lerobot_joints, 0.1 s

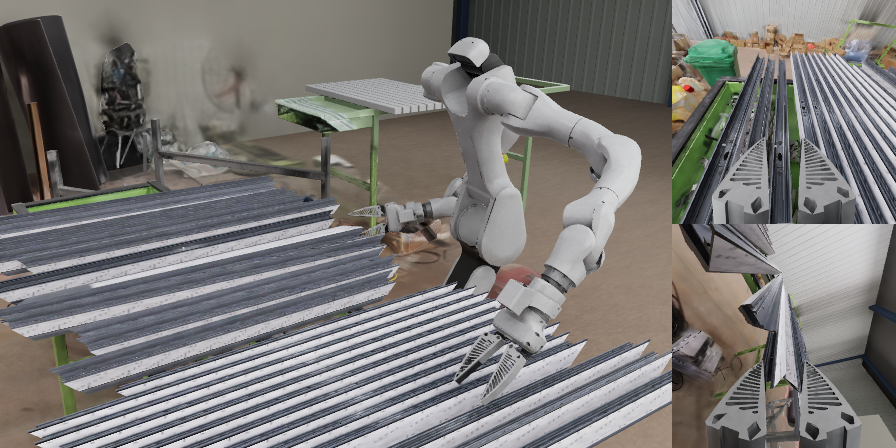R joints -142 2 7 -109 -64 11 -42, 203 -346 152, 95 -26 -18, 8 -34 94, 66. L joints 130 64 -54 -79 -67 33 -24, 392 737 226, 71 10 -70, 22 -97 8, 60. Camera 1019 1682 955, -33 -88 -34, -94 35 0
{"right_j1.pos": -142.4, "right_j2.pos": 2.1, "right_j3.pos": 7.4, "right_j4.pos": -109.3, "right_j5.pos": -64.0, "right_j6.pos": 10.8, "right_j7.pos": -41.5, "right_grip.pos": 55, "left_j1.pos": 129.6, "left_j2.pos": 63.5, "left_j3.pos": -54.1, "left_j4.pos": -79.0, "left_j5.pos": -66.6, "left_j6.pos": 32.9, "left_j7.pos": -24.0, "left_grip.pos": 50}

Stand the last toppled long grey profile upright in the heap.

{"right_j1.pos": -142.7, "right_j2.pos": 2.3, "right_j3.pos": 7.3, "right_j4.pos": -110.1, "right_j5.pos": -64.1, "right_j6.pos": 10.5, "right_j7.pos": -41.1, "right_grip.pos": 16, "left_j1.pos": 129.6, "left_j2.pos": 63.5, "left_j3.pos": -54.1, "left_j4.pos": -79.0, "left_j5.pos": -66.6, "left_j6.pos": 32.9, "left_j7.pos": -24.0, "left_grip.pos": 51}
